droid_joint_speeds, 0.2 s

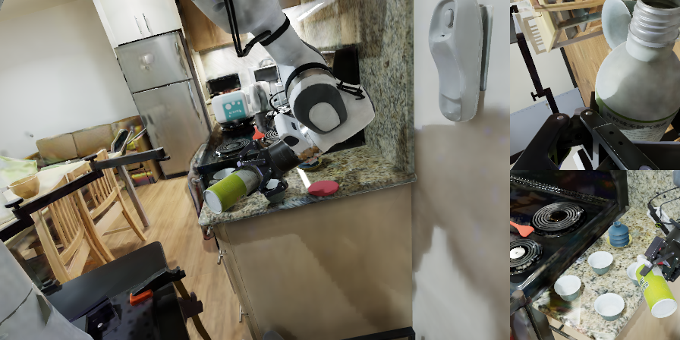R joints -9 43 14 -102 32 94 133, 439 203 109, -66 60 -45, 16 -47 -87, 64. Camera 229 -386 393, 36 85 -38, 85 -47 -23

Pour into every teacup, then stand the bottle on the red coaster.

[0.00, -0.02, 0.00, -0.02, 0.00, 0.01, -0.01, 0.73]
